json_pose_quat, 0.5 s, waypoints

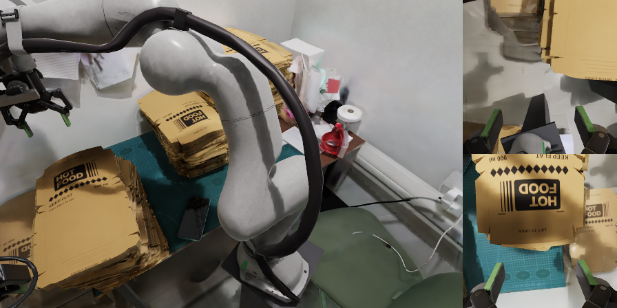R 612 -115 327, -22 10 -97, 40 92 0, 91. L 261 160 319, 28 -6 -96, -29 -96 -2, 91. Camera -122 4 795, 42 -55 -72, -79 -61 0
{"right": {"position": [0.612, -0.115, 0.327], "rotation": [0.120, -0.204, -0.971, -0.028], "gripper": 0.091}, "left": {"position": [0.261, 0.160, 0.319], "rotation": [0.010, 0.979, -0.144, 0.143], "gripper": 0.091}}

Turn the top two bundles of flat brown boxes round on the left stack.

{"right": {"position": [0.618, -0.123, 0.302], "rotation": [0.121, -0.205, -0.971, -0.024]}, "left": {"position": [0.223, 0.094, 0.299], "rotation": [0.015, 0.979, -0.148, 0.137]}}
